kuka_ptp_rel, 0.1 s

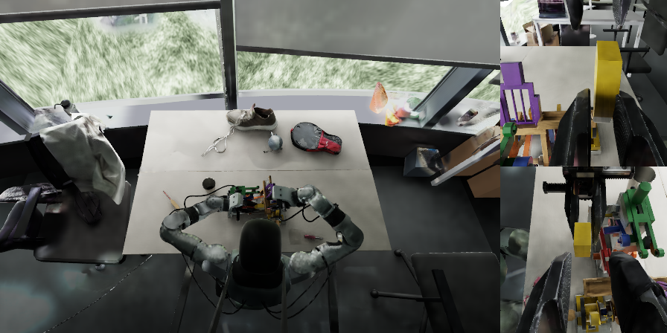R joints -93 -79 57 -19 74 39 54, 232 -33 238, -4 78 -62, 100 5 1, 28. L joints -78 81 -94 -19 -76 -27 -38, 225 14 195, 4 -99 -11, -100 -3 -1, 14. Camera -92 37 1154, 46 1 -89, 7 -100 2

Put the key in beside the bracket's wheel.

R: GRIP(28.3)
L: PTP_REL {A1 -0.03, A2 -0.48, A3 -0.05, A4 -0.09, A5 0.27, A6 0.36, A7 0.77}
L: GRIP(0.0)
